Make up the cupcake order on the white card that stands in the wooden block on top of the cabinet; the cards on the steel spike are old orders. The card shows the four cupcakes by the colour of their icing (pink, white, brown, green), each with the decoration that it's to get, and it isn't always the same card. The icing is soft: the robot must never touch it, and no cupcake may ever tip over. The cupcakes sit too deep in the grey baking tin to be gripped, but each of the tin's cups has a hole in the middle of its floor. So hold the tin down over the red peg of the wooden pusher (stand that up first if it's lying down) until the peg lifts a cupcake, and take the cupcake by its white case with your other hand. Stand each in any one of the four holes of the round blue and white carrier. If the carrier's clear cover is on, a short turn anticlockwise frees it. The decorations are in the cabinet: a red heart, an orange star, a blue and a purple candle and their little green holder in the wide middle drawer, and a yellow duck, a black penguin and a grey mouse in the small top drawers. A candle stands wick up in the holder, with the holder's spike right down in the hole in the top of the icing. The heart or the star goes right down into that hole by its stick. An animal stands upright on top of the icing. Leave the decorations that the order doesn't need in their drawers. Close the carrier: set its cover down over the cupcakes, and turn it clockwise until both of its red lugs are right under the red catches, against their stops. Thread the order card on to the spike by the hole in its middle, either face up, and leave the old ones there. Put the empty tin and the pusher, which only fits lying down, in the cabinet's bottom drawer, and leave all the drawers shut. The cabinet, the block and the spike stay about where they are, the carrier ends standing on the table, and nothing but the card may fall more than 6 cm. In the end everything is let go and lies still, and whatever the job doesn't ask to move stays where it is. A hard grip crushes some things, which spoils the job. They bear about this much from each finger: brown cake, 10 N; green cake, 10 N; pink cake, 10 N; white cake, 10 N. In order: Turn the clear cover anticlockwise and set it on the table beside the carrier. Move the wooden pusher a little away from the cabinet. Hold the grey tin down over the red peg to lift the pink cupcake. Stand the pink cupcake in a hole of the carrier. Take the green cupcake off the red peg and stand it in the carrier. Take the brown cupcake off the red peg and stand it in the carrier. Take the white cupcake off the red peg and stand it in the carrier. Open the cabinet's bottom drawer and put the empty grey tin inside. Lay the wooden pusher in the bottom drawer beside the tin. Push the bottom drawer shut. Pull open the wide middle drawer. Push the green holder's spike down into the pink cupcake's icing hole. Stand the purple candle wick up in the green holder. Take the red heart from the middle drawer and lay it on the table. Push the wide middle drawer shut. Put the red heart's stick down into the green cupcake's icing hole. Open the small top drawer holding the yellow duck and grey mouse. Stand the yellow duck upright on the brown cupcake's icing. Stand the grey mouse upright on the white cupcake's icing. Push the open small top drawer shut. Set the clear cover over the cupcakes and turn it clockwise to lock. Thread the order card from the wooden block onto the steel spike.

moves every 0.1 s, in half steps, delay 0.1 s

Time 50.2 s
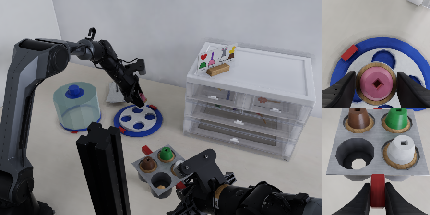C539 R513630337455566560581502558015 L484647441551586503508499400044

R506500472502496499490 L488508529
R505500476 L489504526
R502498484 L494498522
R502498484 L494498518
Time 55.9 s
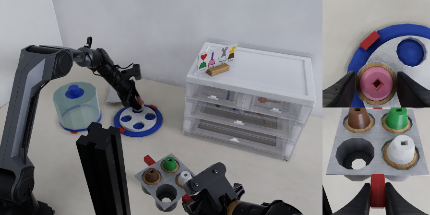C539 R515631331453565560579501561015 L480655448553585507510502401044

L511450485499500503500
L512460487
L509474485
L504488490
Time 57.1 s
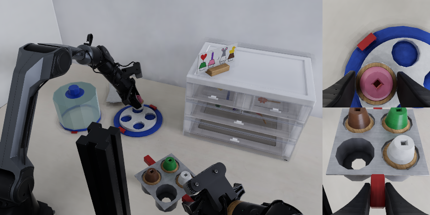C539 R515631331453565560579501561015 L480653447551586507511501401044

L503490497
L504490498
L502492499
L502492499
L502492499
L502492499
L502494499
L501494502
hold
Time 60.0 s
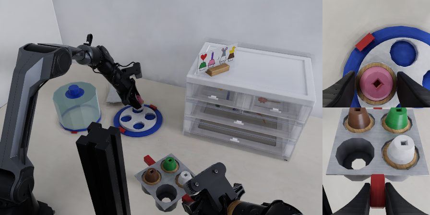C539 R515631331453565560579501561015 L480653446552585506510501400044

L498504501
hold
hold
hold
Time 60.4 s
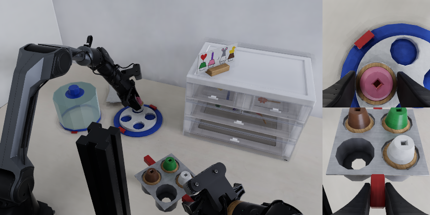C539 R515631331453565560579501561015 L480654446552585506510500401044

hold
L499500503
L497500503
L495500504
L497500503
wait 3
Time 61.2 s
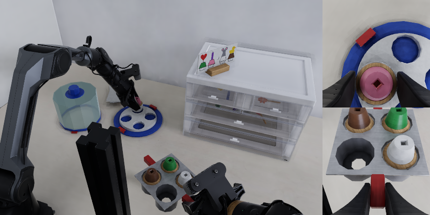C539 R515631331453565560579501561015 L479655447552586506511500401044

L502498504
L502498504
L502496504
hold
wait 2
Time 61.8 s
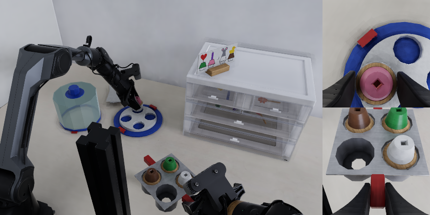C539 R515631331453565560579501561015 L479655447552585506511501401044

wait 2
L500504500
L500506500
L499510498
L499512498
L500514500
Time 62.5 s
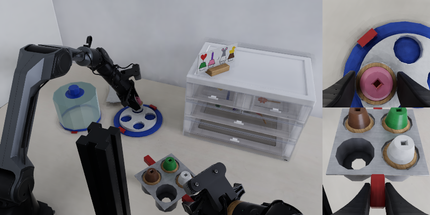C539 R515631331453565560579501561015 L479655447552585506510501401044

L501516497
L501516497
L499514498
L498510496
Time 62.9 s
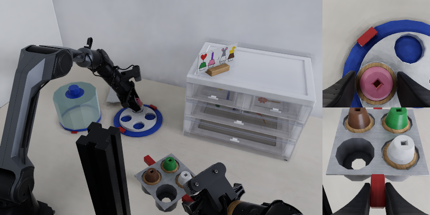C539 R515631331453565560579501561015 L479656447552585506510501400044

L498510496
L498508496
L498508496
L500508496
L500508496
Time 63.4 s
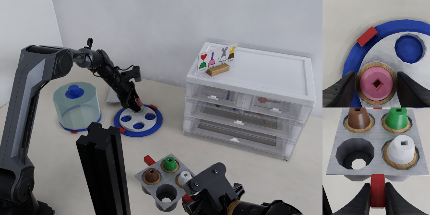C539 R515631331453565560579501561015 L479657447552585506510501400044

L498506496
L499502498
hold
hold
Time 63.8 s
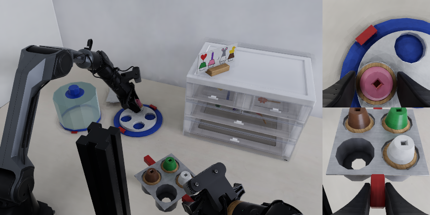C539 R515631331453565560579501561015 L479658447552585506510501401044

L500500500497502499514
L499500498497502499513
L500500500500500500506
hold
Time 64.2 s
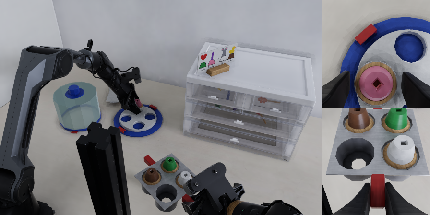C539 R515631331453565560579501561015 L479658447552585506510500401056

L501496502
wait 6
L493472499
L485446495
L476428479499502503500
L469424461496502506500
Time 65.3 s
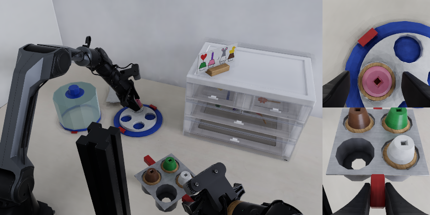C539 R515631331453565560579501561015 L478653447552585507510502401056

L467434429493502509500
L470446406492502512500
L487452391493504514500
L506454383495504513500
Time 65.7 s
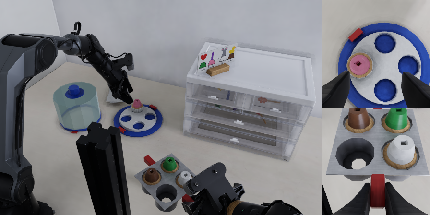C539 R515631331453565560579501561015 L474640438549587507510502401056

L534454378495504513500
L550456380495502513500
L556456384496502512500
L556456384496500512500
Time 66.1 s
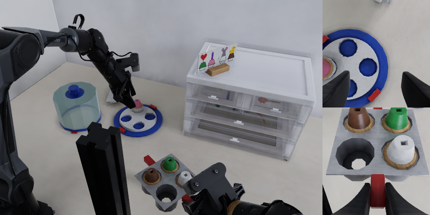C539 R515631331453565560579501561015 L480630419544590504507501400056

L553458383496500512500
L551460382495500513500
L538468376495500513500
L529474371495500513500
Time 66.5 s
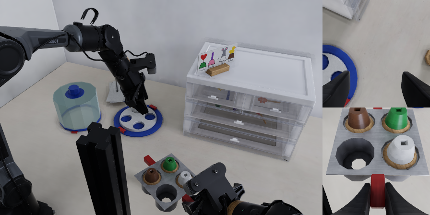C539 R515631331453565560579501561015 L490621401540592504506502400056

L516484366495500513500
L506490363497500514500
L500496374496500512500
L496498385498500512500
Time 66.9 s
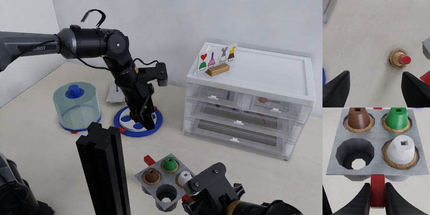C539 R515631331453565560579501561015 L494616378535594501504500400056

L494502416497500510500
L493504440499498509500
L493506468500498506500
L492508486
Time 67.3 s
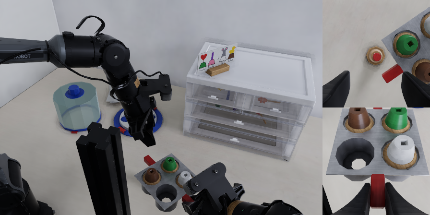C539 R515631331453565560579501561015 L495615365532595501504499400056

L491508495
L492508497
L493508499
L493510499
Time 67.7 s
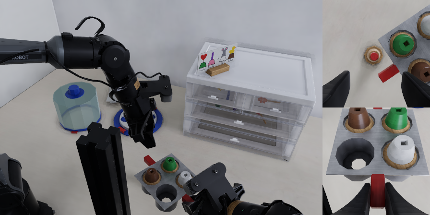C539 R515631331453565560579501561015 L495615364532595501505499400056

L493508499
L495504498
hold
hold
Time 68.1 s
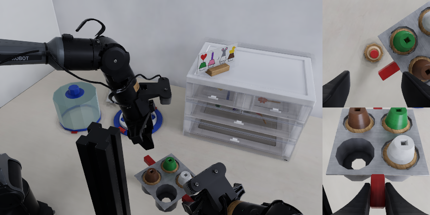C539 R515631331453565560579501561015 L494616364530595501504500400056

hold
R475504497498492501490
R448508495496482500490
R441504514496486502490
R445498535499494503490
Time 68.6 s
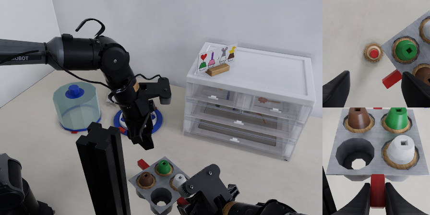C539 R511632329451567556575501566015 L494615363530595501504500400056

R466494533
R477492540503506503490
R489492541503510501490
R493494540504512500490
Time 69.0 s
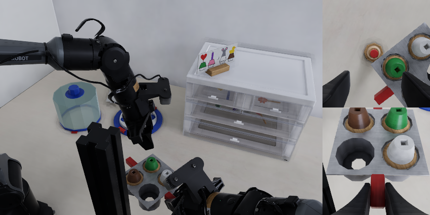C539 R506633334450567554574502567015 L494615363530595501504500400056

R499494535506512500490
R505494533509512501490
R506500526507510501490
R507504521507508501490
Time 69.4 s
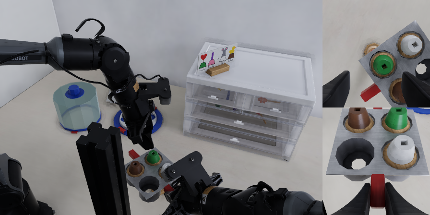C539 R506632338452566558578501563015 L494615363530595501504500400056

R505506513504504500490
R508512508
R508518508
R508518508
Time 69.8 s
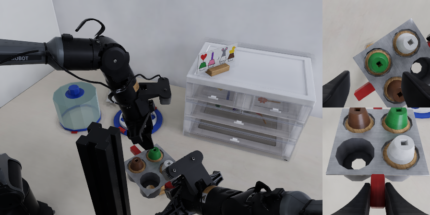C539 R506633340453564561579500562015 L494615363530595501504500400056

R505514507
R504510505
R504508505
R504506505
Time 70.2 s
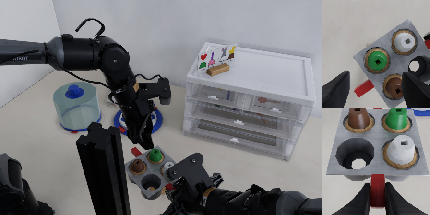C539 R507634340453564560579500562015 L494615363530595501504500400056

R504506505
R504506505
R504504505
R503504503
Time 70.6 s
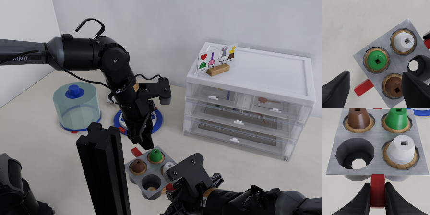C539 R507635340453564561579499561015 L494615363530595501504500400056

R502502504
hold
hold
hold
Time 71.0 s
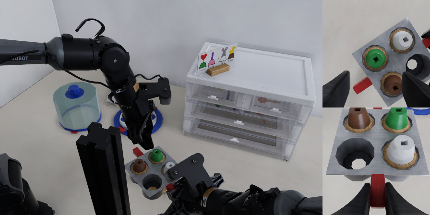C539 R507635341454564561579499561015 L494615363530595501504500400056

hold
R502504499
R504510500
R504514500
R507516501
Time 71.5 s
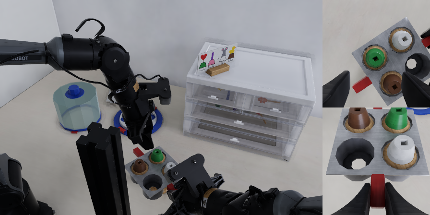C539 R508636341454564561579499561015 L494615363530595501504500400056

R504514500
R504510500
R502506499
hold
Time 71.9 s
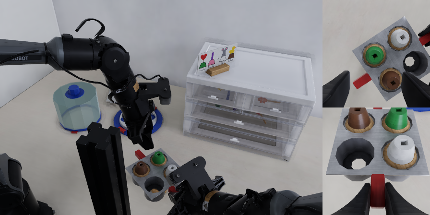C539 R508638341454564561579499561015 L494615363530595501504500400056

hold
hold
R500508500
R500512500
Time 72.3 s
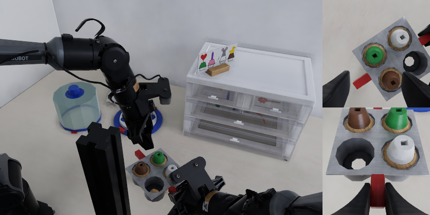C539 R508638341454564561579499561015 L494615363530595501504500400056

R500516500
R500516500
R500512500
R502514499
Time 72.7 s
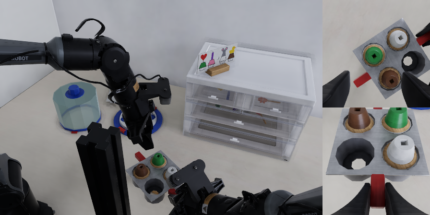C539 R508640341454564561579499561015 L494615363530595501504500400056

R503518497
R503520497
R503520497
R501520497
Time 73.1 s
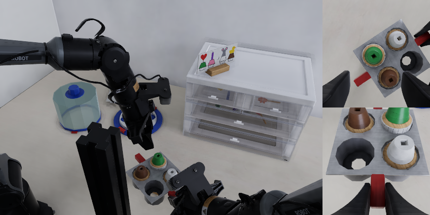C539 R508642341453564561579499561015 L494615363530595501504500400056

R501518497
R501518497
R501520497
R501518497
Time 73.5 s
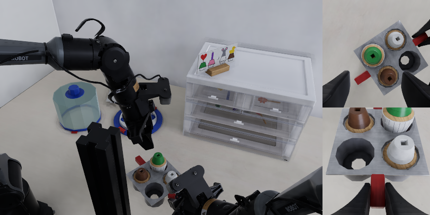C539 R508645342453564562579499561015 L494615363530595501504500400056

R501514497
R501508497
R503506497
R502506495
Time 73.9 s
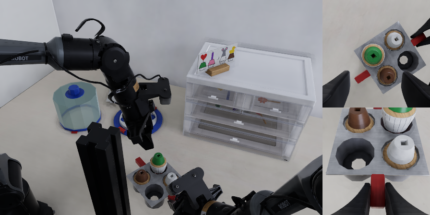C539 R508646342453564562579499561015 L494615363530595501504500400056

R503504497
R503504497
R501504497
R501504497
R501504497
R501504497
R501504497
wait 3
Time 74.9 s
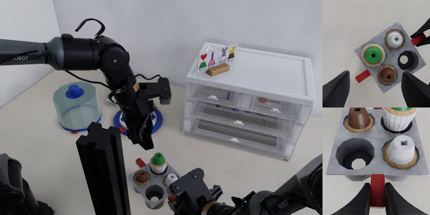C539 R508647341454564561579499561015 L494615363530595501504500400056

hold
L507528501
L512554504
L520574507
L525576507
L522556506
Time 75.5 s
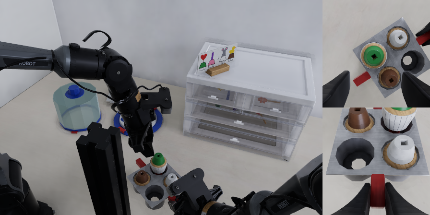C539 R508647341454564561579499561015 L494624364529596501505500400056

L521544504
L521540504
L520540502
L516532502
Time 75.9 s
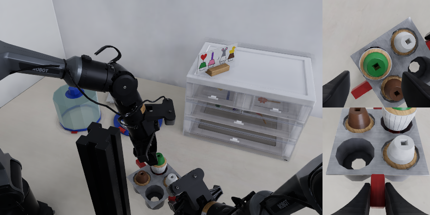C539 R508647341454564561579499561015 L496631364529596501505500400056

L514526503
L514524503
L513522501
L513522501
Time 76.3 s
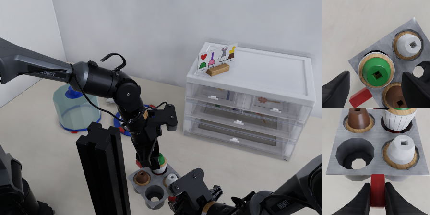C539 R508647341454564561579499561015 L497635364529596501505500400056

L512518502
L512518502
L512518502
L509514501
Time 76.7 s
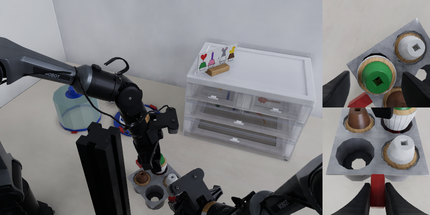C539 R508647341454564561579499561015 L498637364529596501505500400056

L509510501
L507506501
L507506501
L507506501
L507504501
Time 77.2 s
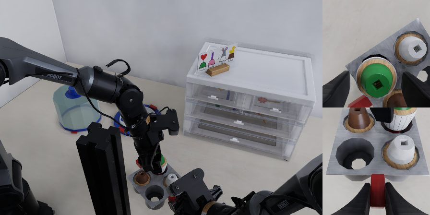C539 R508647341454564561579499561015 L498638364529596501505500400056

L504504500
hold
hold
hold
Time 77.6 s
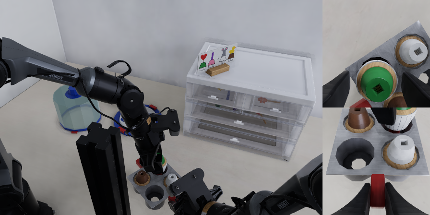C539 R508647341454564561579499561015 L499639364530595501505500400056

L500500500500500500495
L500500500500500500495
L500500500500500500495
L500500500500500500495
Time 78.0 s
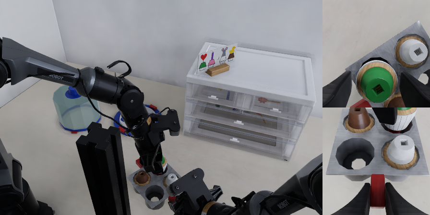C539 R508647341454564561579499561015 L499639364530595501505500400051

hold
hold
hold
hold
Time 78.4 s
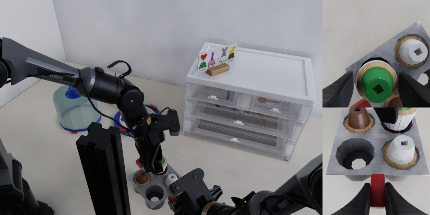C539 R508647341454564561579499561015 L499639364530595501505500400047

hold
L500500500500500500495
L500500500500500500495
L500500500500500500495
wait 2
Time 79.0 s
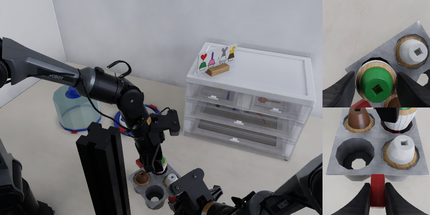C539 R508647341454564561579499561015 L499639364530595501505500400044

hold
L500500500500500500509
hold
hold
hold
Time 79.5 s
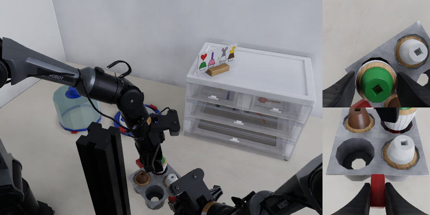C539 R508647341454564561579499561015 L499639364530595501505500400044

L502480506500496500500
L504460509500492500500
L507456527500480500500
L510458546500468500500
L508474568499456498500
L502490584500446500500
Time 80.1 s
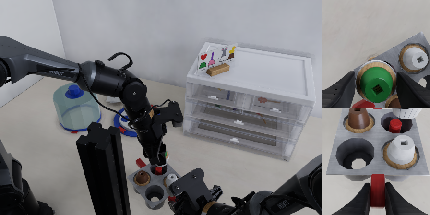C539 R508647341454564561579499561015 L501634368530595504515499401044

R498488501 L495506593500442500500
R497478503 L491510599500438500500
R496464506 L488510602502438499500
R495452509 L491508605503438497500
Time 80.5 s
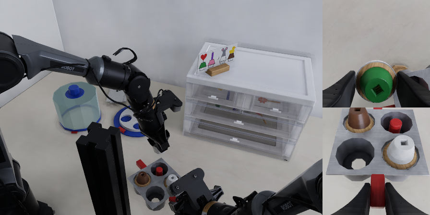C539 R509647341454566560579499561015 L500637381526596511545498411044

R493442509504500505490 L491506605505440496500
R494436507506500504490 L491506605505440496500
R497436508 L491506605505438496500
R499436507505502502490 L489506606503438497500
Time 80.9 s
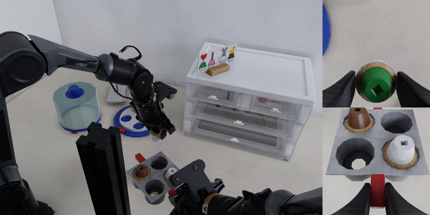C539 R509639341454565560579500561015 L498640396520596519572499431044

R509446507504504500490 L487506605503438497500
R518454508504506498490 L484506604504440498500
R534468503503510497490 L481506601502438499500
R548478502503514497490 L480506599501438502500
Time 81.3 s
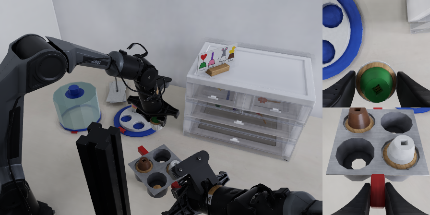C539 R511633341456566561581499559015 L497644412514596526591498459044

R556486494502516499490 L478506598501438502500
R559494486500516500490 L477506596501440502500
R551496481500512500490 L475512586503448501500
R542496481501508502490 L473514576503454501500
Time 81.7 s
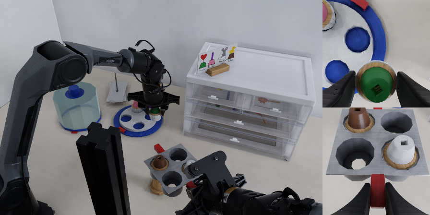C539 R519632339462566564585499552015 L495647427504596528599498490044

R527492487503506503490 L475518556503468501500
R518490492503504503490 L475520540503478501500
R511490500 L479516528503488501500
R505490502 L486512523503494501500
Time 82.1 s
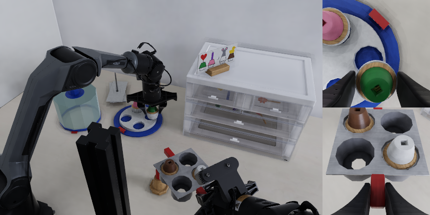C539 R524632336463567565587499550015 L492653434499596528600499507044

R504490505 L491504521
R504490505 L495498519506498500500
R502490506 L494492518506498500500
R502490506 L493492516
